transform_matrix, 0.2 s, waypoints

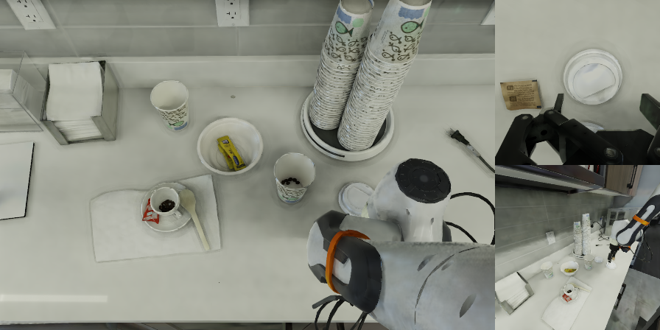R 462 -40 70, 2 -4 -100, -13 99 -4, 88. Camera 204 157 893, 44 7 -89, 14 -99 -1
matrix: -0.991 -0.131 0.020 0.462 -0.132 0.990 -0.042 -0.040 -0.014 -0.044 -0.999 0.070; gripper: 0.088

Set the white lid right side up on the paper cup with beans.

matrix: -0.990 -0.140 0.003 0.457 -0.140 0.990 -0.001 -0.039 -0.003 -0.002 -1.000 0.068; gripper: 0.089
